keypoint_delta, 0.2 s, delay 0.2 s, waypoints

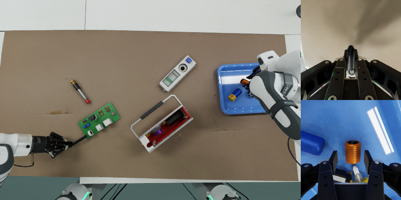R 499 828 187, -1 100 -1, 44 1 90, 48. L -404 823 -129, 64 76 -11, -45 49 74, 13. Camera 867, 0 99 11, 100 0 0

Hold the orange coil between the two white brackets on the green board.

R499508498499501500504499508 L500500500506494490494506510
